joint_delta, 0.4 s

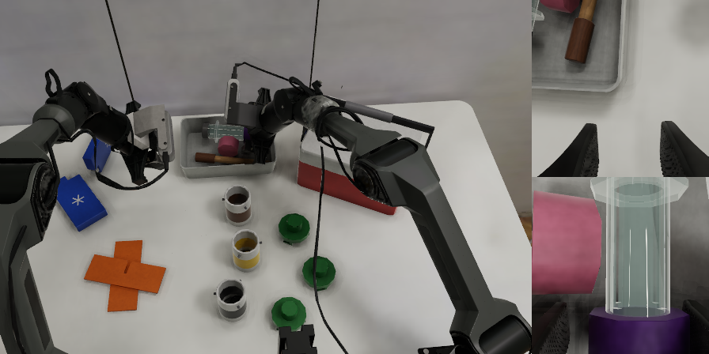R joints 26 149 -123 14 36 -69, 546 -7 30, 40 37 -84, 91 -16 37, 58. L joints -5 117 -83 -33 51 102, 438 168 118, 19 -45 -87, -98 -7 -18, 31. Camera -211 34 919, 58 -6 -81, -10 -99 0

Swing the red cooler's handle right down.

R503401572462522541499 L500500500500500500501
